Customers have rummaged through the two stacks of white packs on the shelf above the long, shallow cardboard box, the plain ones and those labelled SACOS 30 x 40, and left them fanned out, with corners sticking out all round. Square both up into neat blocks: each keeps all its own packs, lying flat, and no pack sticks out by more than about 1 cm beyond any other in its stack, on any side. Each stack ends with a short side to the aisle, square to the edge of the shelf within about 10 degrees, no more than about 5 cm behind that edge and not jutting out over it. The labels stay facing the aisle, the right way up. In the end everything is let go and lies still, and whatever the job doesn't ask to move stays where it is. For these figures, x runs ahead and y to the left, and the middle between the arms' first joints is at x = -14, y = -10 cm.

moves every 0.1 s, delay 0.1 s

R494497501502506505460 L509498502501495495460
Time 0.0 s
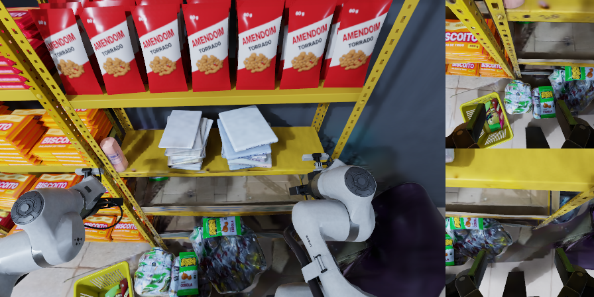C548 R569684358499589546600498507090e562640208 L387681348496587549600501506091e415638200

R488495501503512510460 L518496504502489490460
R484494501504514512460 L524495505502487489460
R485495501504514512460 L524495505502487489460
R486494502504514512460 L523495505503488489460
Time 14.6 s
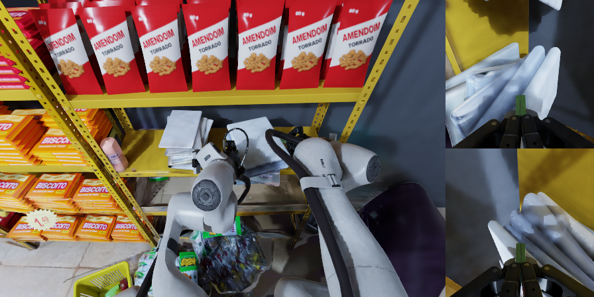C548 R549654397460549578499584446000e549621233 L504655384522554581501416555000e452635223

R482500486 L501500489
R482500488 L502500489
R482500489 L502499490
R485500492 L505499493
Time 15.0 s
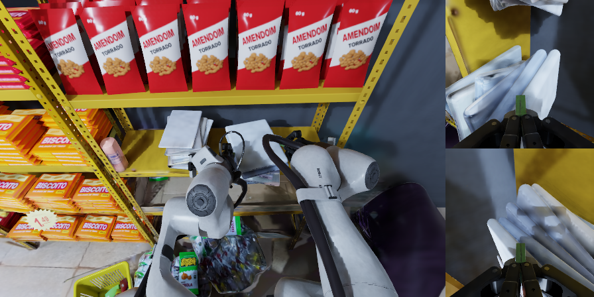C548 R547654392460549578499585447000e547624228 L501655380522554582501416555000e450636220

R488500495 L508499496
R498503502 L501501498
R507505506498498501500 L493504499
R506515506 L494514499
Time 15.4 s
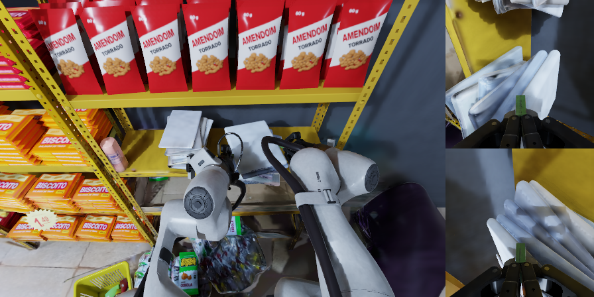C548 R546654391459549577499584446000e547625227 L500655379522554581501416555000e449636219

R503521504 L498523501
R493515499 L508516501
R490504498 L510504502
R489498496 L509496503
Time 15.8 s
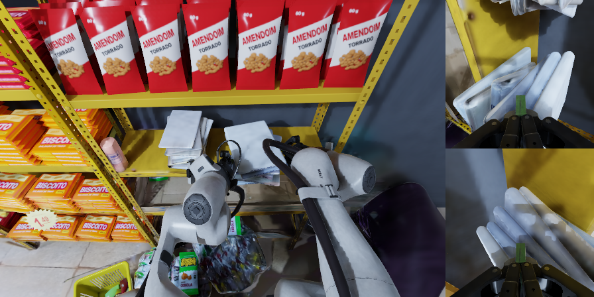C548 R547661392459550576499584445000e549623229 L500662379523554581501416555000e448635219

R490499496 L509498502
R490499494499500500500 L508498505
R489499492499500500500 L506499508
R488499491499504497500 L505499512
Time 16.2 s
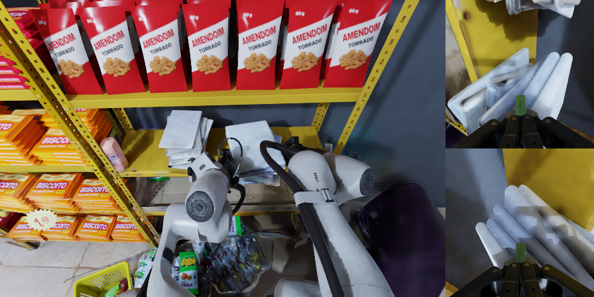C548 R546660391461550577499584445000e547625227 L500661381522554581501416555000e450635220

R489500491499508495500 L506499513
R488500492499511493500 L506499513500503498500
R488500492499509494500 L507499511500504497500
R490500495499505496500 L509499506500504497500
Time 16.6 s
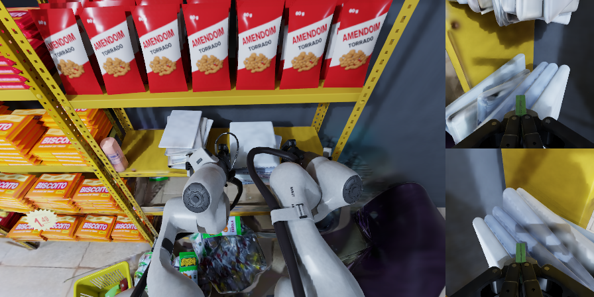C548 R545660388475552582499584446000e540630222 L498661387523554581501416555000e449632225

R491501498 L510498500500503498500
R491501500 L511498496
R495501501 L507498497
R497501501 L503499499
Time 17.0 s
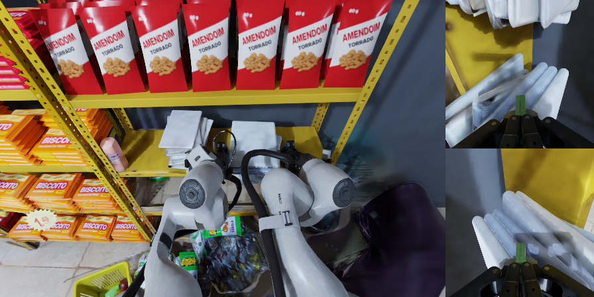C548 R545660387480553582499584446000e536633220 L498661388525553581501416555000e447629228

R500501501 L500499500
R502501502 L497500501
R505501502 L495500502
R507500503 L493501502
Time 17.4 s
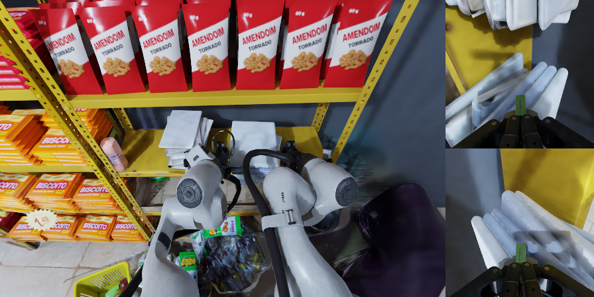C548 R546660387478553582499584445000e537632221 L497661388526553581501416555000e446628229

R505500502 L496500501
R502500502
hold
hold
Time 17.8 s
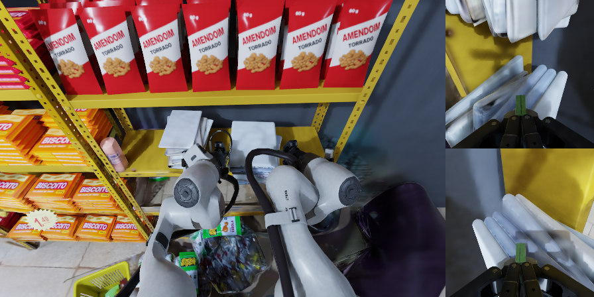C548 R547660387478553582499584445000e538632221 L496661389527553580501416555000e444627229

hold
R497500490 L501500497500503498500
R493500479500501499500 L502500493500507496500
R491500481 L505501493500506496500
R490502492 L507501496
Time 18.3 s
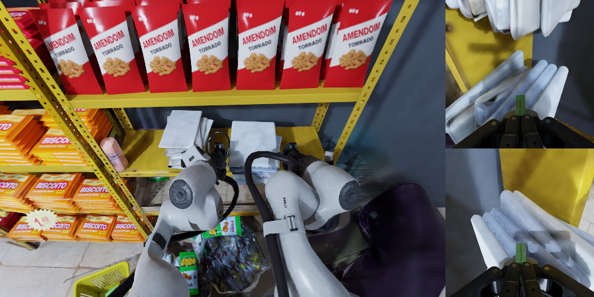C548 R546660384478553582500584445000e537634218 L496661387531552579501416555000e441625230

R492502503 L509498497
R490500503 L510497496
R492500505 L511497496499498502500
R495500508 L513497496499496503500
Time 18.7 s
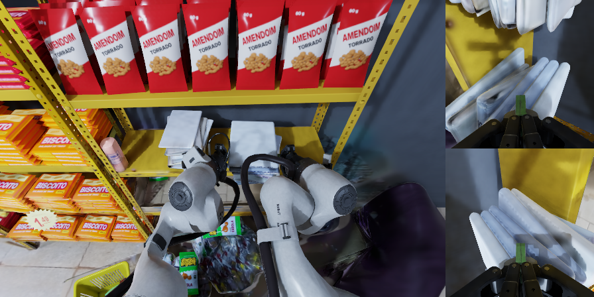C548 R544660382481553583499584446000e535637216 L497661387532552579500416554000e440624230

R495500507 L513497496499497502500
R492500503 L511498496
R499502501498498502500 L500501501499501499500
R509505503497498502500 L492503505498501500500
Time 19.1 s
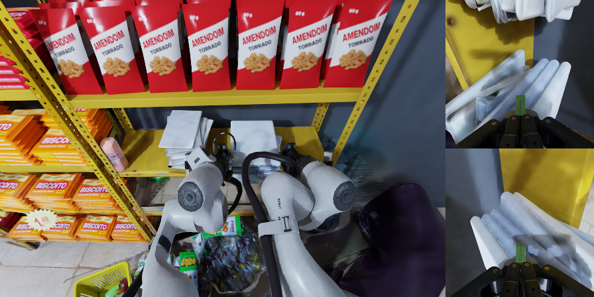C548 R546660385481553582499584445000e536635219 L499661386527553580500416555000e445628228

R508514504 L494513504
R505520503 L498521501
R492514500 L508515497
R490504499 L509504498
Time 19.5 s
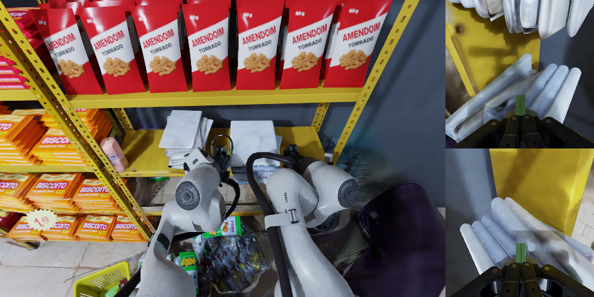C548 R547666386479556580499582443000e537632221 L497667387528554579501417556000e444626230

R490497500 L509496499
R489498500e491505499 L508497498
R490498498e491506497 L510497501500503498500
R491498496 L512497505499507496500
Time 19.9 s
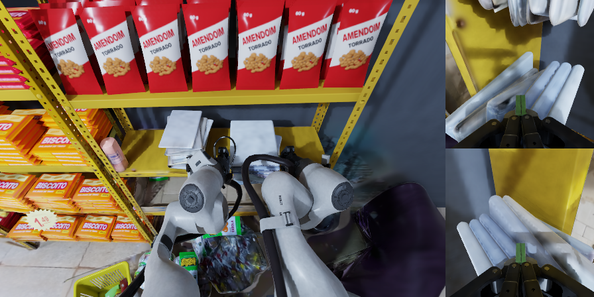C548 R546666386480555581499582443000e537633220 L499667387527554580501417556000e444626231

R491498495 L513498509499509493500
R491499495 L513497509499510493500
R490499495 L514497506500508495500
R490499494 L514496505500507496500
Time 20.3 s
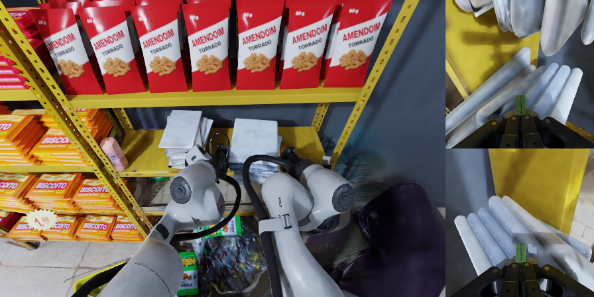C548 R546666384481555581499583444000e535635219 L500667392538552576500417556000e434618242

R490499494 L515496506500504498500
R490499495 L515496507500502498500
R490499497 L514496502
R490498499 L512497497
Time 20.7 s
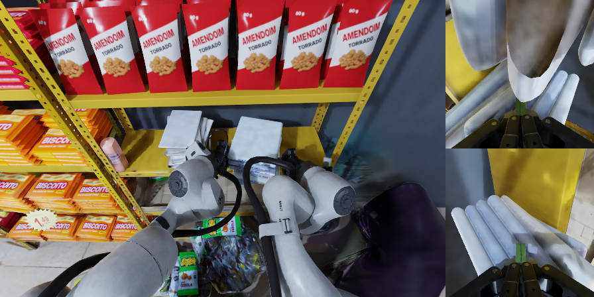C548 R547666383481555581499583444000e534636218 L501667396542551575500417556000e430615250

R493499498 L508497497
R496499498 L505497498
R498499498e497503498 L503498500
R501499498e496504499 L500498501
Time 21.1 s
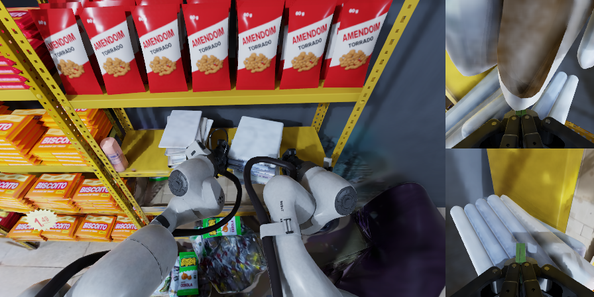C548 R547666383480555581499582443000e534636217 L501667396542551575500417556000e430615251

R504499498 L497498503
R507500498 L495499504
R504500498 L496500503
R502500498
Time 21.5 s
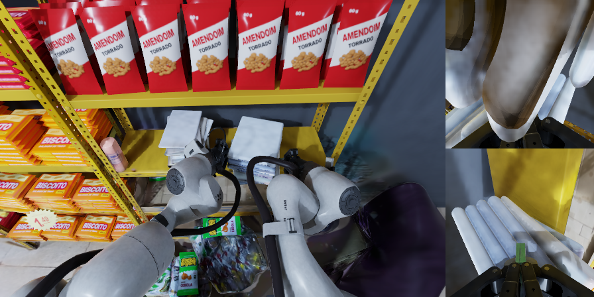C548 R548666382479555581499582443000e534636217 L499667397543551575500417556000e428614252

R500500499 L500498500
hold
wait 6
R496513492 L499512491498501500500
R493525485498501500500 L497525483
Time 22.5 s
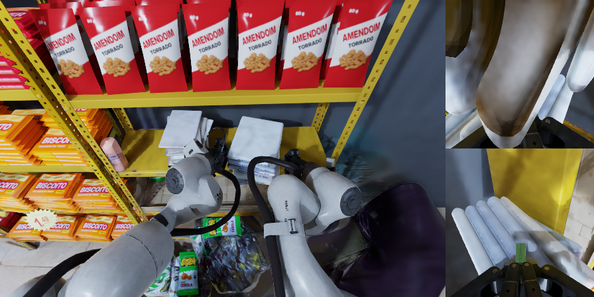C548 R548667382479555580499582443000e534637217 L499667397543551574500418557000e428614252

R493521486 L497521486
R493505496 L504511492
R492497505 L509498498
R491499505 L511498496
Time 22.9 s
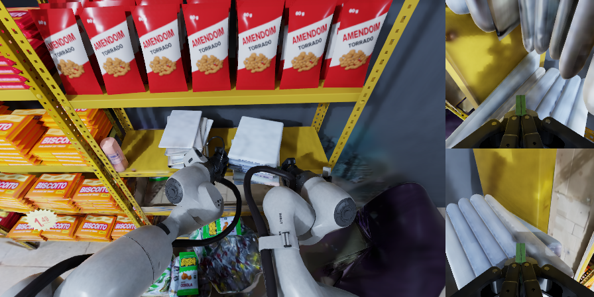C548 R546673377480557580499581442000e533642213 L499673393543552574501418557000e426614252

R491498504 L511497494
R493498501 L512498488e508504486
R496498499e494504499 L514498483
R498498496e494506498 L515498479
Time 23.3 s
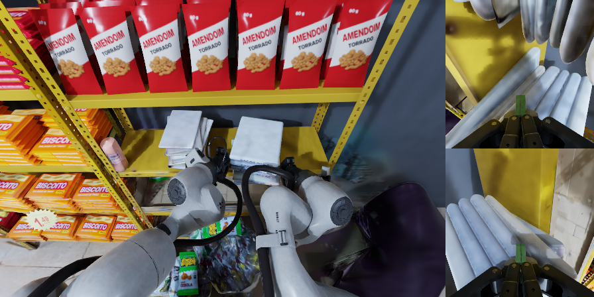C548 R546673378482557580498582442000e532641213 L500673391542552574500418557000e428614250

R497498495 L515498480
R497498495500497501500 L515498481499499500500
R497498496 L515498481499498502500
R494498497 L513498487e514510478
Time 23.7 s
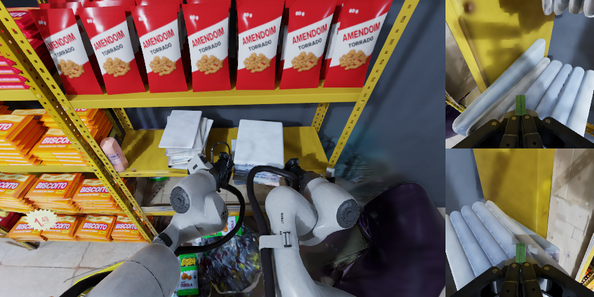C548 R550673376482557580499581442000e530643213 L503673385541553575500418558000e431617243

R490498499 L510498493e502502496
R496501498 L499501502498502498500
R503503496498498501500 L489503504498502498500
R502514497e498500501 L492514502
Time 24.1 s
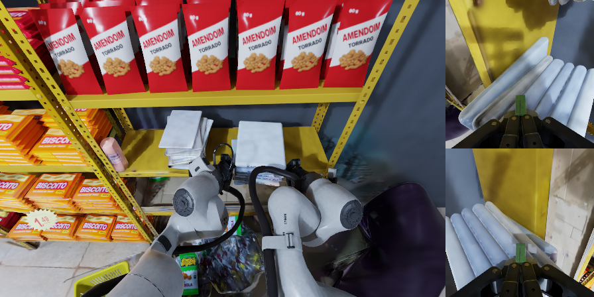C548 R550673376480557580499581442000e530644212 L503673384540554574501419559000e433618239

R501522499e500498502 L498525501
R494517502 L509518497
R491504503 L508504498e506501502
R488496504 L510496496
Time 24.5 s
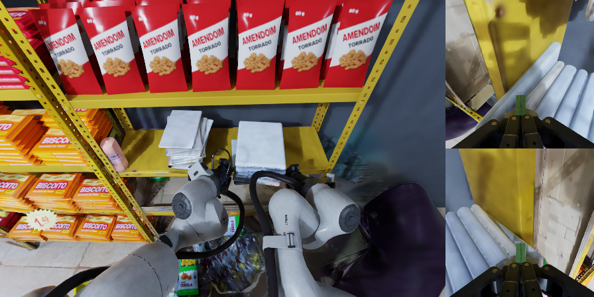C548 R550679375480558579499580440000e530644212 L502680384541554574501419559000e429615246

R491497503 L512496494
R489498506 L510496495500498501500
R488498510 L508497496500496503500
R487498514e499486514 L507497495500495504500
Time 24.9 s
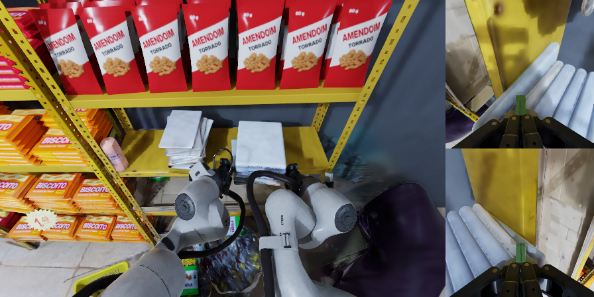C548 R550679376482558579499581441000e530643213 L502679383537555575500419559000e434618241

R488498515e498485516 L507498495500495504500
R487498514500497502500 L507498496499496504500
R486498513500496503500 L506499497499496504500e520519483
R485498514500493505500 L506499498500496503500e515516488
